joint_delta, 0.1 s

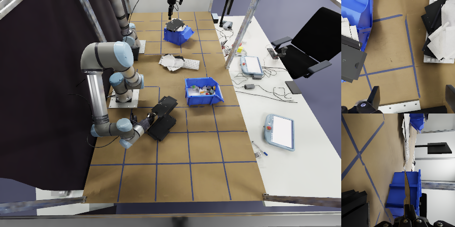R joints 4 -66 110 -60 -53 99, 309 -632 147, 55 80 -23, 12 20 97, 1. L joints -88 -84 -91 -100 92 12, 431 261 369, -9 3 -100, -17 -99 -2, 87. Camera 421 -1131 1018, 0 49 -87, 100 -1 -1

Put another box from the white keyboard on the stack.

R436524418452503575499
